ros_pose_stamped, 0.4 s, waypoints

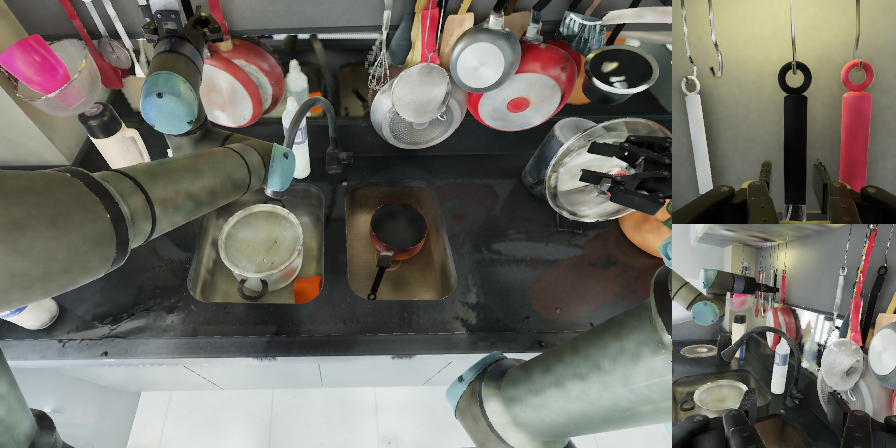R 463 -418 505, 50 84 -20, 87 -49 10, 60. L 798 280 577, 99 13 -4, 13 -99 -6, 36. Camera 73 3 922, 55 -1 -83, -2 -100 0
right_pose: {position: {x: 0.4628, y: -0.4176, z: 0.5054}, orientation: {x: -0.652, y: -0.415, z: -0.566, w: 0.286}}
right_gripper: {position: 0.0600}
left_pose: {position: {x: 0.7983, y: 0.2803, z: 0.5767}, orientation: {x: -0.720, y: -0.026, z: -0.690, w: 0.068}}
left_gripper: {position: 0.0364}

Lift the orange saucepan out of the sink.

right_pose: {position: {x: 0.4628, y: -0.4175, z: 0.5055}, orientation: {x: -0.652, y: -0.415, z: -0.567, w: 0.285}}
right_gripper: {position: 0.0603}
left_pose: {position: {x: 0.7573, y: 0.2724, z: 0.5844}, orientation: {x: -0.720, y: -0.026, z: -0.690, w: 0.068}}
left_gripper: {position: 0.0359}
